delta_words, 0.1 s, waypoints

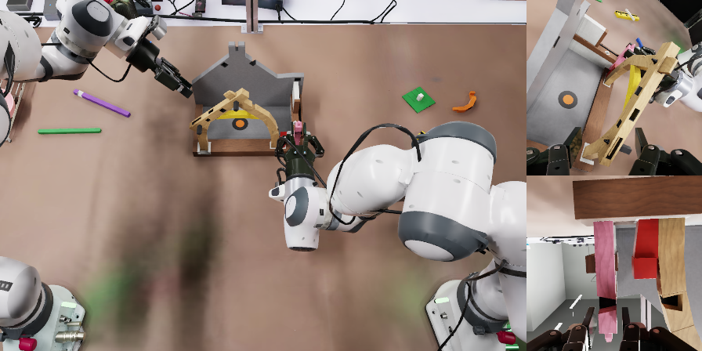R 109 1017 661, 0 -1 100, -100 -1 0, 30. L -190 922 718, 73 63 -28, 17 -56 -81, 59. Camera 1147, 1 89 45, 100 -1 0

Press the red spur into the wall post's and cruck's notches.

R right 2 up 5 near 9 tipaway 1 tipright 1 close 1 L right 0 tipaway 0 open 1
